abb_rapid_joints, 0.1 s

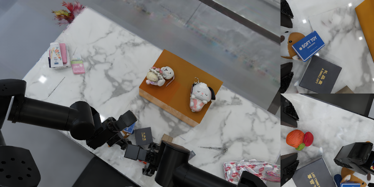R joints -60 -11 112 -94 -34 55 15, 233 50 21, -7 20 -98, 95 31 -1, 55. L joints -32 59 -84 -109 84 25 40, 266 203 25, 28 -11 -95, -36 -93 0, 72. Camera 185 57 1122, 24 16 -96, 55 -83 0
T_ROB_R: MoveAbsJ [-60.0,-11.2,112.3,-94.5,-33.6,54.7,15.4], vmax, fine, tool0;
T_ROB_R: g_MoveTo 55.4;
T_ROB_L: MoveAbsJ [-32.0,58.9,-83.9,-108.9,84.0,25.5,39.9], vmax, fine, tool0;
T_ROB_L: g_MoveTo 71.7;

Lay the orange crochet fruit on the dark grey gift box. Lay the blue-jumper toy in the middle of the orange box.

T_ROB_R: MoveAbsJ [-59.0,-10.7,112.8,-93.0,-33.1,53.9,15.2], vmax, fine, tool0;
T_ROB_R: g_MoveTo 15.4;
T_ROB_L: MoveAbsJ [-31.9,58.2,-84.1,-107.4,83.1,25.4,38.8], vmax, fine, tool0;
T_ROB_L: g_MoveTo 31.7;
